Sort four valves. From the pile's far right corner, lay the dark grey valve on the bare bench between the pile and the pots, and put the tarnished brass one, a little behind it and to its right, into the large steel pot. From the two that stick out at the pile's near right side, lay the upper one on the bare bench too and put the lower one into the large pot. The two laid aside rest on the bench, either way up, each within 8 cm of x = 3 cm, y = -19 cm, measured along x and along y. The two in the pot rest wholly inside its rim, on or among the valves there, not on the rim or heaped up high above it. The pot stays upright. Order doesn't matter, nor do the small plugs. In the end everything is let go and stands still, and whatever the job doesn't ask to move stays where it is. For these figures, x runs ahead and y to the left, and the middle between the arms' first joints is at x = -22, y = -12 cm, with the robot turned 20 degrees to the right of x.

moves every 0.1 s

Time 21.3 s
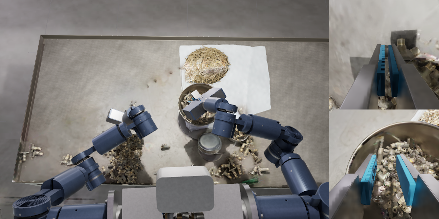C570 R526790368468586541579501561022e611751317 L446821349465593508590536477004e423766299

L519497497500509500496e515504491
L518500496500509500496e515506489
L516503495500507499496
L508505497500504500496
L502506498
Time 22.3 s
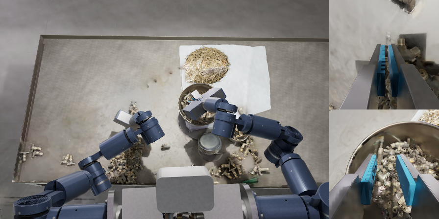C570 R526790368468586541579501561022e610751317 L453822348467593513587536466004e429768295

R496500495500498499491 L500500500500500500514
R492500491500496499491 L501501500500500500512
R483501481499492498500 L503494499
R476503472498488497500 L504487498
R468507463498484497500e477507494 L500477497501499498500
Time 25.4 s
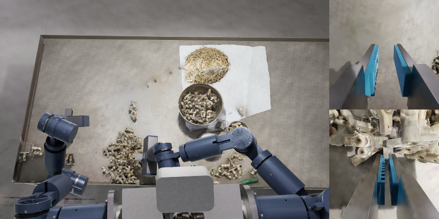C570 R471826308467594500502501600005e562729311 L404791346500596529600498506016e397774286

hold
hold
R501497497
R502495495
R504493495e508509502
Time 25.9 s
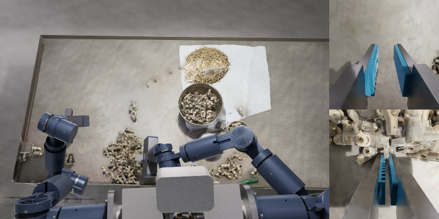C570 R472824307467594500502501600004e563728312 L404791346500596529600498506016e397774286

R504492494e510514502
R508489494
R510484496
R510484500e513507505
R509486502e513514502
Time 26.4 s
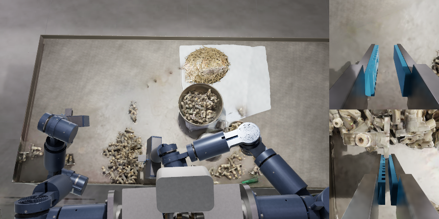C570 R476817306467594500502501600004e569731315 L404791346500596529600498506016e397774286

R505493501
R501498500
hold
hold
R508501501499501498497
R515502503499503497497
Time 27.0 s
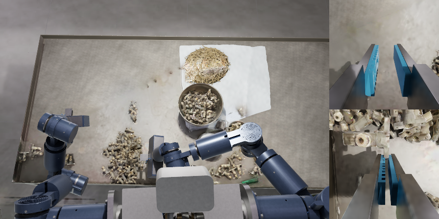C570 R478816306468595500502501600004e571733315 L404791346500596529600498506016e397774286

R532505507499506494497e516515502
R546507510499508491497e523520502
R546513510499508490497
R540517509499508491497
R524518505499504495497e512517496
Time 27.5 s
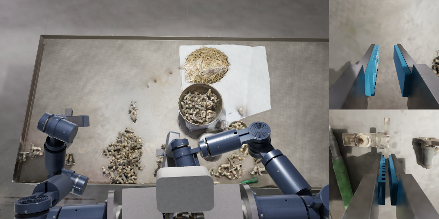C570 R498821312482598502516501599004e580739318 L404791346500596529600498506016e397774286

R510519502e508520492
R502515500
R501510500
R500504500
hold
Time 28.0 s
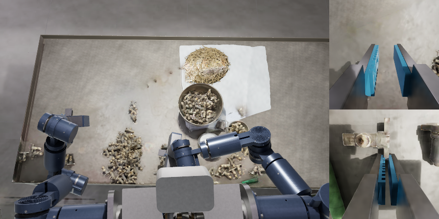C570 R500827312484599501516501599004e582745315 L404791346500596529600498506016e397774286

hold
hold
R500500500500500500514
R500500499500500500514
R500500500500500500506
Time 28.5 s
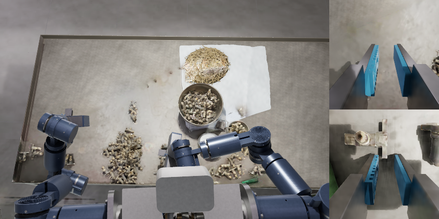C570 R500828312484599501516501599017e582744315 L404791346500596529600498506016e397774286

hold
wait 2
R501494500
R502488499
R499480498499503501500
R497475496498505501500
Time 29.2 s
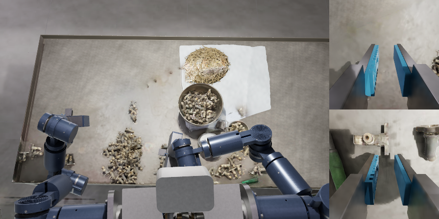C570 R501823312483599501518502598017e582743316 L404791346500596529600498506016e397774286

R486482492493514502500
R476490488488523504500e486514485
R471493484487526505500e484519480
R470495483486526504500
R469495484486526504500
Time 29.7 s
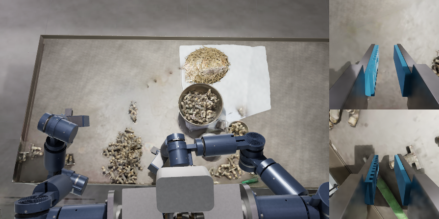C570 R488817305476596489558524578017e576747310 L404791346500596529600498506016e397774286

R469495484486526505500
R472501485489521504500
R475508487491517503500
R483511491495509502500
R491512495
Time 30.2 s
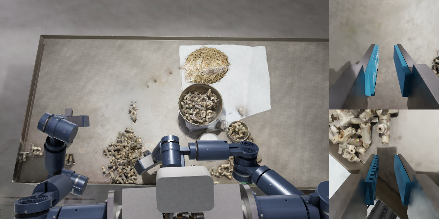C570 R476819298466592482576538552017e571751304 L404791346500596529600498506016e397774286

R496507498
R499502499
hold
hold
R498504500
R496509500
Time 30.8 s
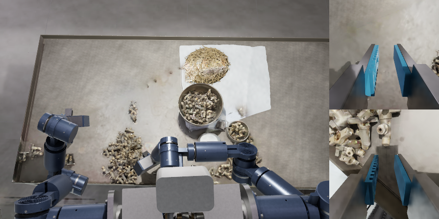C570 R475821298466592482576538552017e570751302 L404791346500596529600498506016e397774286

R495511500
R494512501
R495510501e492494499
R496507500e494493501
R497505500
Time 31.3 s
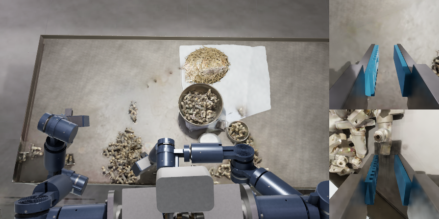C570 R473827298466592482576538552017e567750301 L404791346500596529600498506016e397774286

R497505500
R499503500500500499483
R500501500500500499483
R500500500500500500493
R500500500500500500493
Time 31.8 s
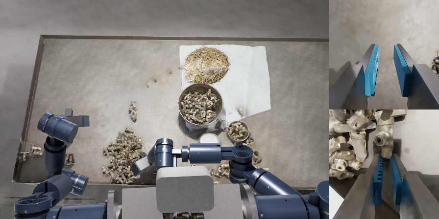C570 R472827298467593482577538552008e565749300 L404791346500596529600498506016e397774286

R500500500500500500493
R503500502504500494493
R505500504508500488493
R506499503505500492493
R507498504
R509494501e512499513
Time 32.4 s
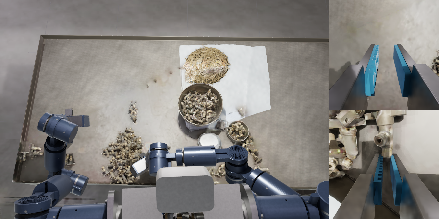C570 R475827299476596488580526554008e561746299 L404791346500596529600498506016e397774286

R510490497e514498514
R510482498
R509475499
R506479500
R504486500
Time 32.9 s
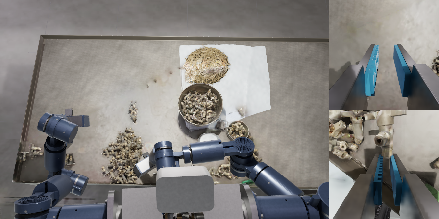C570 R479818298476596488580526555008e566744305 L404791346500596529600498506016e397774286

R502493501
R501498500
hold
hold
hold
R504496504500503500493
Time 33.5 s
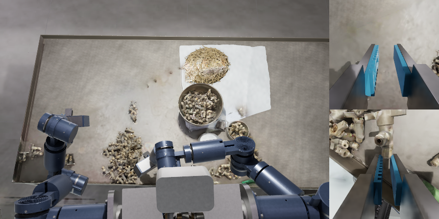C570 R480816298476596488580526554008e568744307 L404791346500596529600498506016e397774286

R508493508500507500493
R519485518500515500493
R528477525499522499493
R536472534499526499493e529508511
R540469537499528499493e529510508
